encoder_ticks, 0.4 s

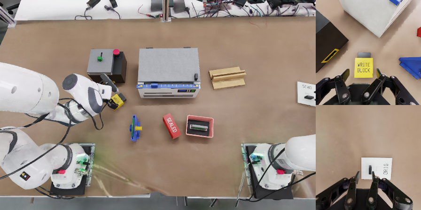R joints -6 7 -38 -145 9 151 -128, 321 -844 82, -1 1 -100, 97 -25 -1, 41. L joints -38 3 -5 -162 -67 179 71, 316 320 59, 15 -18 -97, -77 -64 0, 85. Camera -14 35 938, 32 2 -95, 0 -100 -2
1984,2132,1620,393,2156,3769,596,41,1613,2079,1986,202,1289,4081,2858,85

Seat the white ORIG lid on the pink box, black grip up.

1969,2158,1628,418,2179,3770,571,42,1613,2079,1986,202,1289,4081,2858,85
